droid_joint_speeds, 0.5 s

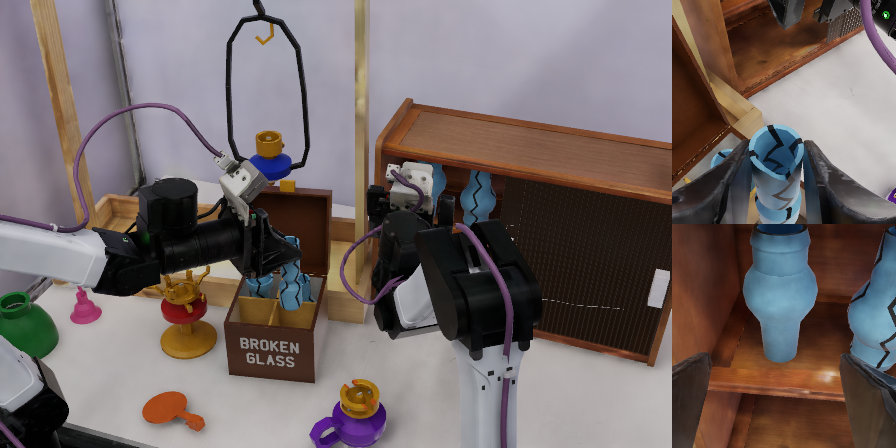R joints 33 105 50 70 30 -8, 466 -106 234, 98 4 20, 4 -100 0, 74. L joints -41 67 36 26 0 0, 301 47 239, 75 -65 -11, -65 -76 0, 27. Camera -545 -301 884, 79 26 -55, 31 -95 0

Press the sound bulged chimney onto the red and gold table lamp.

[-0.11, 0.25, 0.24, 0.09, -0.12, 0.00, 0.13, 0.00, 0.10, -0.16, 0.28, 0.00, -0.01, 0.84]
